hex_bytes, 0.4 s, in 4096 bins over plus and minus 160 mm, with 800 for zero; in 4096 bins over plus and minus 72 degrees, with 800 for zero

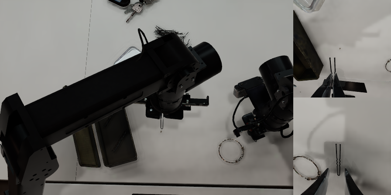R 215 819 188, -17 98 -9, 91 19 37, 23. L -4 727 206, -9 99 -5, 100 9 -3, 5. Camera 844, -5 95 32, 100 5 0

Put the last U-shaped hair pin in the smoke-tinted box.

8088118908008047FEB9D8D234D9A38A27B0A37FFF
